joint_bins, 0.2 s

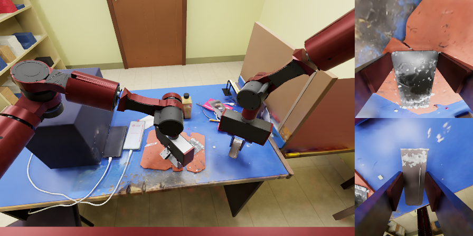R joints 29 106 -63 -88 -30 -35 -99, 484 -224 52, 0 0 -100, -48 -88 0, 31. L joints -9 99 20 -84 -102 70 140, 442 21 21, -1 0 -100, 77 64 0, 67. Torso joints 502. Base. Camera 94 -1 605, 70 1 -71, 0 -100 -2

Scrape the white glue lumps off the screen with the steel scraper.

128 128 128 129 130 125 127 0 128 128 128 128 128 128 128 74 128 128 128 128
